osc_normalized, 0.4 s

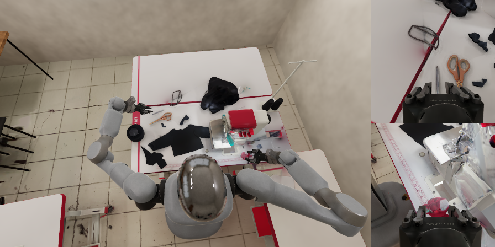R 200 -375 80, 29 54 -79, 88 -47 1, 44. L 618 269 81, 23 -60 -76, -93 -36 0, 30. Camera -26 36 1285, 39 -2 -92, -9 -100 -2

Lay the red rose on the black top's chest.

[-0.096, 0.343, 0.020, 0.072, -0.037, 0.039, 0.70, 0.000, 0.000, 0.000, 0.000, 0.000, 0.000, 0.40]
